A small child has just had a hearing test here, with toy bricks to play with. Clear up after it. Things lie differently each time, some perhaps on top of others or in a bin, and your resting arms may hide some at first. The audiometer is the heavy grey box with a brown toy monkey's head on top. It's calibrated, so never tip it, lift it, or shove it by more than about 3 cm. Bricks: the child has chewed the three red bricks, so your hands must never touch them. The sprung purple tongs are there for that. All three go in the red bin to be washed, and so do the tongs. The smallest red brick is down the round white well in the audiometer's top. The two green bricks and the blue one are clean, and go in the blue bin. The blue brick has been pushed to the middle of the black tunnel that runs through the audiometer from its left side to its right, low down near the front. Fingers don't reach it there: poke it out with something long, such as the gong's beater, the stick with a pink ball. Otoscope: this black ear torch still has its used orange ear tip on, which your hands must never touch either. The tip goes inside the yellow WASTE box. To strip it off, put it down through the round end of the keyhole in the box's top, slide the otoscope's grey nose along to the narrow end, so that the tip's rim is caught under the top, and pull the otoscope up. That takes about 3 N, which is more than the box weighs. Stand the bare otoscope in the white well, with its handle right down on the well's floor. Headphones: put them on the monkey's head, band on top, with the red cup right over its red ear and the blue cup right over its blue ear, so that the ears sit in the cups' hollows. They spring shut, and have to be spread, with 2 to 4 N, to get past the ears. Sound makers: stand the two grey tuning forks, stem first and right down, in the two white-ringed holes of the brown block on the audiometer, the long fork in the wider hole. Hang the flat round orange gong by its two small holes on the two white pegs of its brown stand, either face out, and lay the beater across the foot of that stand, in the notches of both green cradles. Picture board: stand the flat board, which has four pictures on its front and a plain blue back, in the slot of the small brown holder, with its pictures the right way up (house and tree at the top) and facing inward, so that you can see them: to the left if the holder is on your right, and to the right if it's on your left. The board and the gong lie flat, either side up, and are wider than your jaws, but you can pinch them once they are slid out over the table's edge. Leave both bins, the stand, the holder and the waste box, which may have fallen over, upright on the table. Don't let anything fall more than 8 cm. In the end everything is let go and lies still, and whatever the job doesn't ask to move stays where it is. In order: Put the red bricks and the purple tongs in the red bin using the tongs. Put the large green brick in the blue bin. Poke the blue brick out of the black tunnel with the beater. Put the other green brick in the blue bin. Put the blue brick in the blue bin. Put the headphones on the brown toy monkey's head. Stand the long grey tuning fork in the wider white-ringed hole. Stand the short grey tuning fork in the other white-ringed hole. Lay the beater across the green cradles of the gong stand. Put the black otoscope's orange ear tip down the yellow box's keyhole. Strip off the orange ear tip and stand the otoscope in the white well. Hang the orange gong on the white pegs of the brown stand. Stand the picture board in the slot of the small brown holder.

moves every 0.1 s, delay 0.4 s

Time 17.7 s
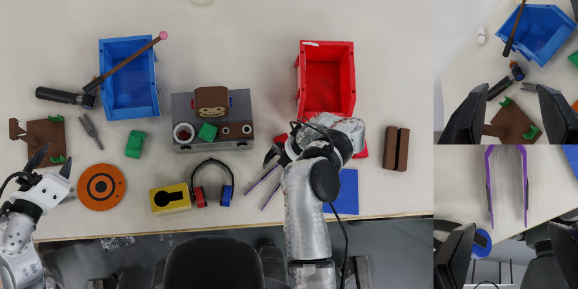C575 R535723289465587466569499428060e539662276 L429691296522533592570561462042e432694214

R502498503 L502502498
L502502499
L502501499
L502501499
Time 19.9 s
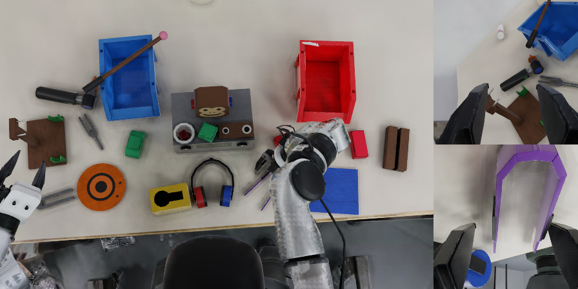C575 R532732288467589467572502431055e535669276 L421689293517527595574560470042e433696213

R503501498
R503489498
R502476498
R498466500
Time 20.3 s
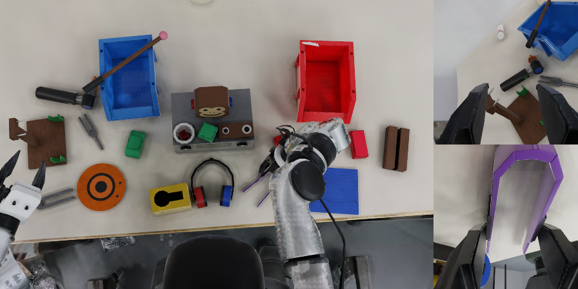C575 R532732288467589467573502431040e535668276 L421689293517527595574560470042e433696213

R496465498
R496479497
R496491497
R496498499
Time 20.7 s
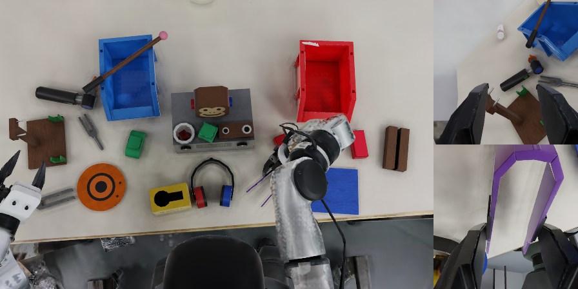C575 R534727288469589467572500431040e535664276 L421689293517527595574560470042e433696213

R496498501
R496498502
R496498502
R497499502
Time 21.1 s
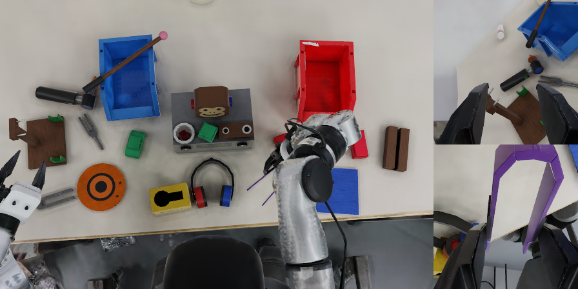C575 R534720287469589466572499431040e535658276 L421689293517527595574560470042e433696213

R498499501
hold
hold
hold
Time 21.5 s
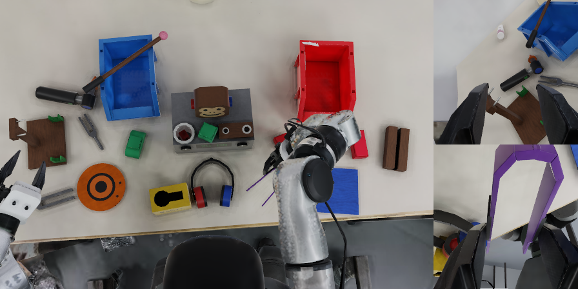C575 R533720287469589466572499431040e535658276 L421689293517527595574560470042e433696213

hold
R519497514506510491500
R537494529513521483500
R554492540520529478500
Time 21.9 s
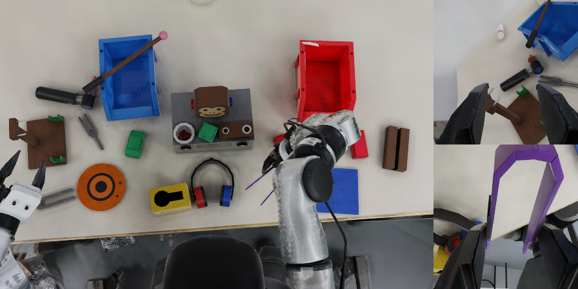C575 R533720287468589467572500431040e535657276 L421689293517527595574560470042e433696213

R560491543524530478500
R562489541527526477500
R561487540529522475500
R556485535531516472500
R554484530532512469500
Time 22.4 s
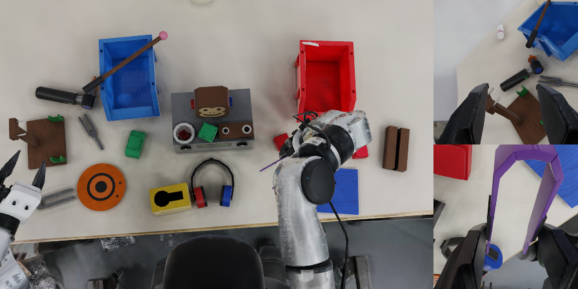C575 R543718296478597487556501417040e534654275 L421689293517527595574560470042e433696213

R549484521529506470500
R546482516528502472500
R539481511526496474500
R534480509525492474500
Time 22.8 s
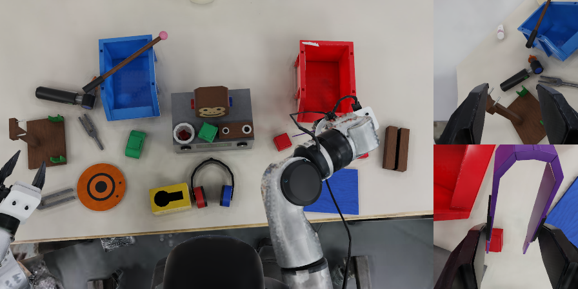C575 R560715310506597524538520410040e530655275 L421689293517527595574560470042e433696213

R531480505523488474500
R527480503522485475500
R523480499520481475500
R519481497518479475500
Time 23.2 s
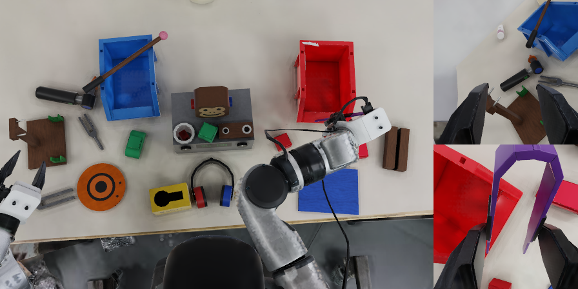C575 R571713316530579553548536420040e521665273 L421689293517527595574560470042e433696213

R515482496516476475500
R512483495514475475500
R510486491512471473500
R509488489510468471500
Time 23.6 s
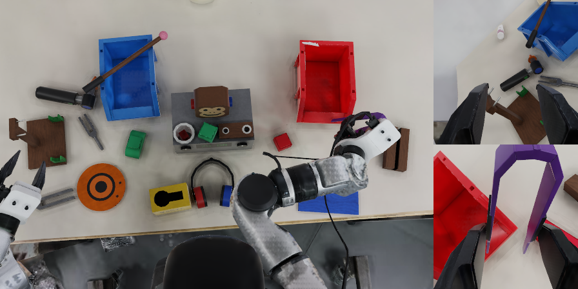C575 R578712315534556575571537440040e521678271 L421689293517527595574560470042e433696213

R505494487506464472500
R502499486504463473500
R499498492502475481500
R495494499503487490500
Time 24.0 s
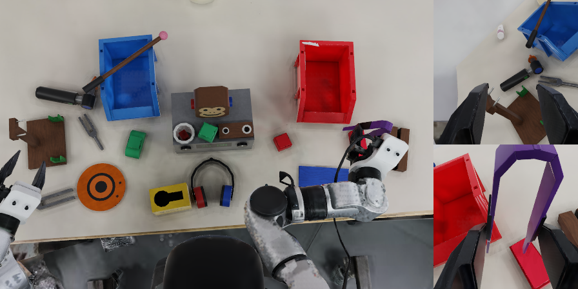C575 R583711312520538591593522470040e528691267 L421689293517527595574560470042e433696213

R496491503503495495500
R501494500501499496500
R502496499500499497500
R503497498500500497500
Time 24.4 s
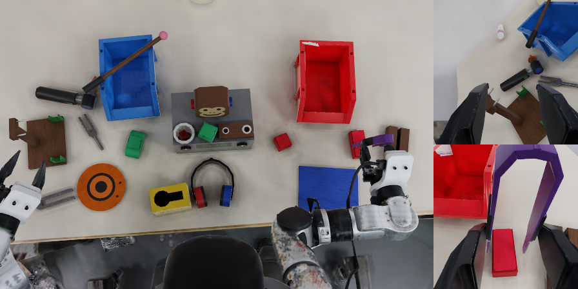C575 R585712307496532595600499505040e541702260 L421689293517527595574560470042e433696213

R503497498
R502497498
R502498499
hold
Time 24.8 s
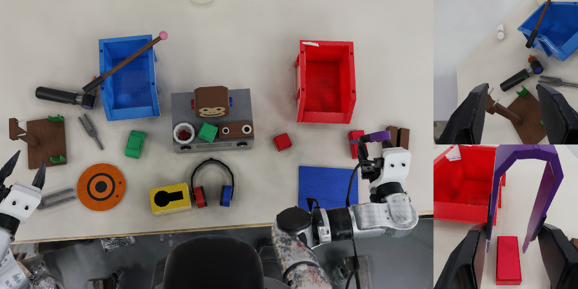C575 R584711308493531595600497508040e541702260 L421689293517527595574560470042e433696213

hold
hold
hold
R499509501
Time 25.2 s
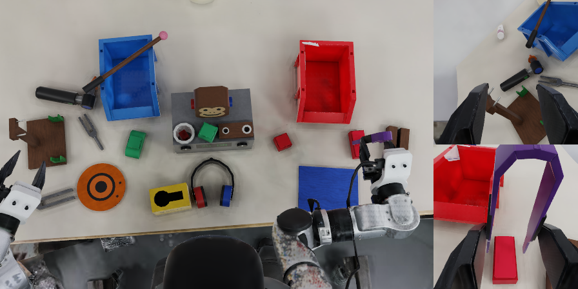C575 R585710308494531595600496508040e541702259 L421689293517527595574560470042e433696213

R499516502501500499500
R498518502
R498515502e500510486
R499513501e501510486
R497512503
R496509505
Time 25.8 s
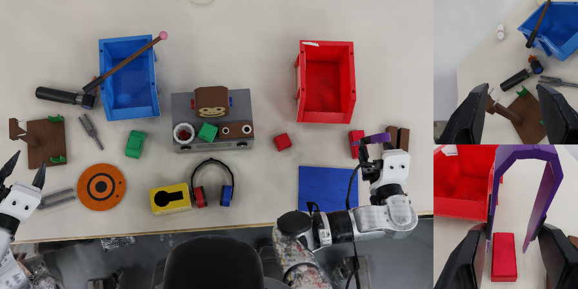C575 R585713308494531595600495508040e541704257 L421689293517527595574560470042e433696213

R498511503
R498508501
R499504500e500504494
R500502500500501500487e500503495
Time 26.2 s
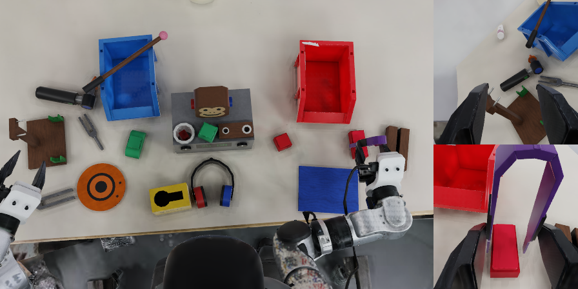C575 R585718308495530595600494507040e542706253 L421689293517527595574560470042e433696213

R499501500500501501487
R500501500500501501492
R500501499500500500493
R500501499500500500493
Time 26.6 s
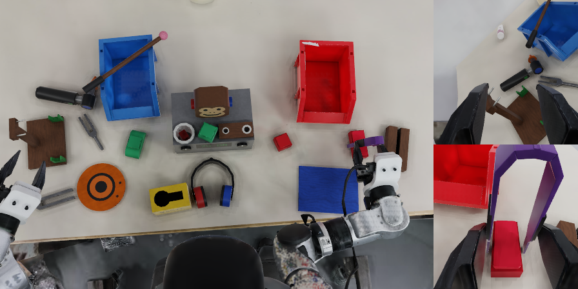C575 R584720308494530595600494508038e542707252 L421689293517527595574560470042e433696213

R500501499500500500493
hold
hold
R500488500
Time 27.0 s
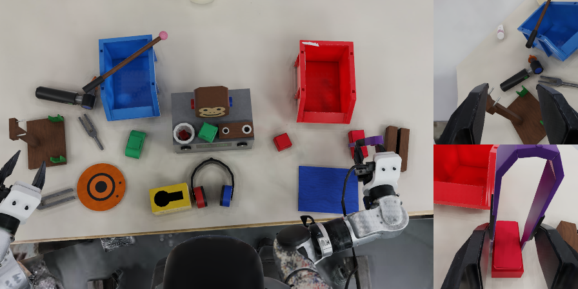C575 R584720308495530595600494507034e542707252 L421689293517527595574560470042e433696213

R500476500
R501466500
R501464500e507497503
R501476499e507500499
R499488500
R498494502
R499497502
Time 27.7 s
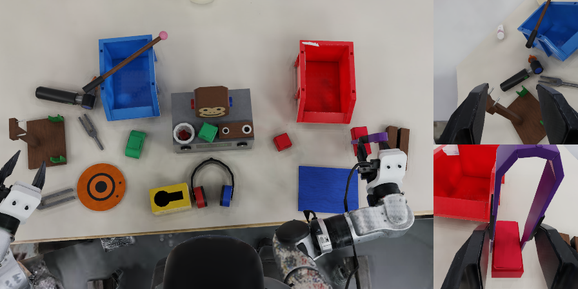C575 R584713308494530595600495507034e542706254 L421689293517527595574560470042e433696213

R499497501
R500497501
R501498501
hold
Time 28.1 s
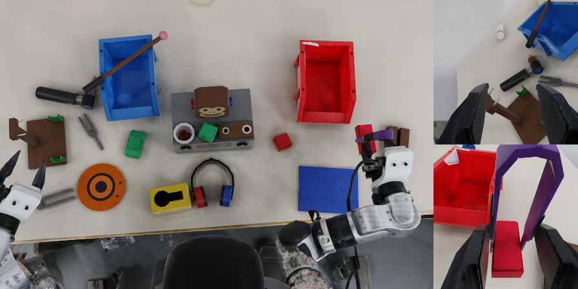C575 R584709308495530595600495507034e543706254 L421689293517527595574560470042e433696213

hold
hold
hold
R488494508502498504506
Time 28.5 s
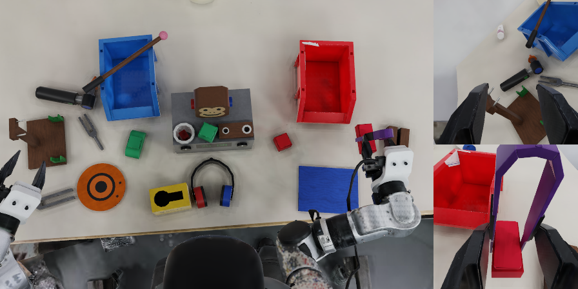C575 R584708308495530595600494507034e543706254 L421689293517527595574560470042e433696213

R476488516504497508500
R479490513503498507500
R481493515501498506490e494501500
R478493521501498506490e495500500
R480494518501498505490
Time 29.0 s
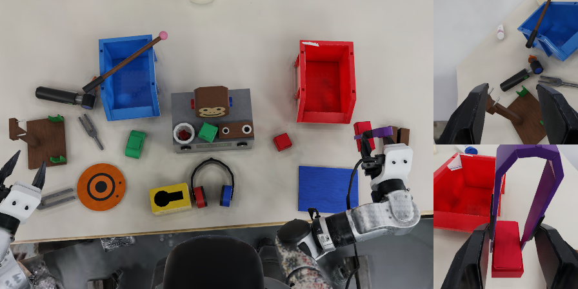C575 R582706310492528596600497509034e543706254 L421689293517527595574560470042e433696213

R482497522498499504490
R482501528494500503490
R485504524494500502490
R488507526492503499490e497493508
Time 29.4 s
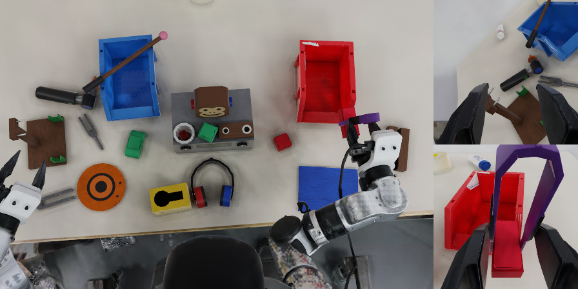C575 R575703316488525596599504511034e540704256 L421689293517527595574560470042e433696213

R489506531491506496490e496490510
R490504526493504497490
R492504527493506494490
R493505532491508492490
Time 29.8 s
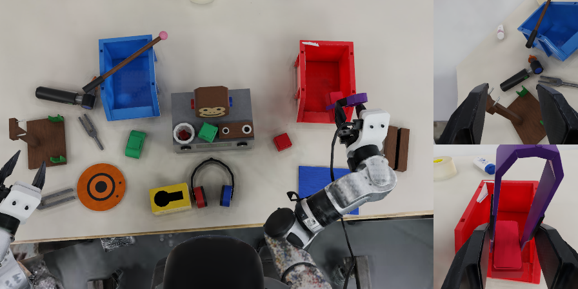C575 R570703325487528595599507511034e538701260 L421689293517527595574560470042e433696213

R493503527493507493490
R495516522494505494490
R499526521495506494490
R497531520497503496490
